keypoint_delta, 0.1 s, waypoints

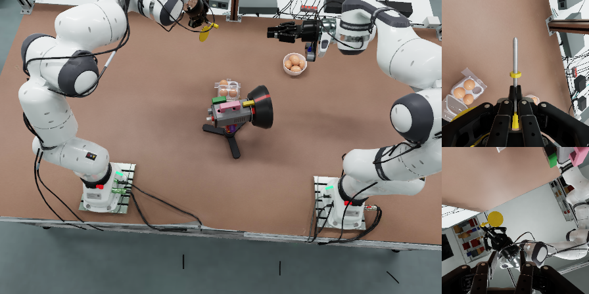R 195 849 789, -98 17 11, -17 -41 -90, 38. L -55 940 934, 33 89 32, 49 -45 75, 5. Camera 1276, 1 93 36, 100 -1 0

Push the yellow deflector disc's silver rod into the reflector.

R493477501508501519501517524 L526471488503500494510495501
